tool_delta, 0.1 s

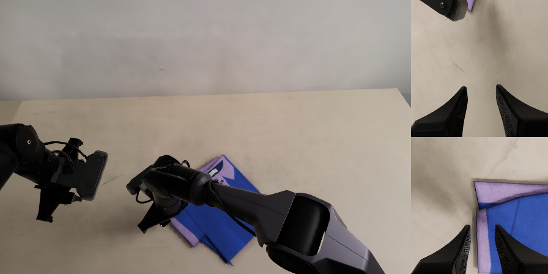R -90 669 256, -5 100 3, 71 1 71, 31. L -274 531 264, 5 98 18, -16 19 -97, 38. Camera 704, 0 80 60, 100 0 0

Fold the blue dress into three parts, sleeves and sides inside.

R502499508500500499499 L500500500500500500499
